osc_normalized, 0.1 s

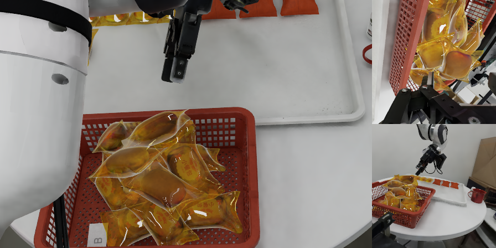R 528 20 180, -76 13 -63, -62 -41 67, 76. Camera -97 -209 855, 61 21 -76, 19 -97 -12

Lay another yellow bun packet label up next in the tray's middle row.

[0.003, 0.001, 0.001, -0.002, 0.000, -0.006, -0.72]
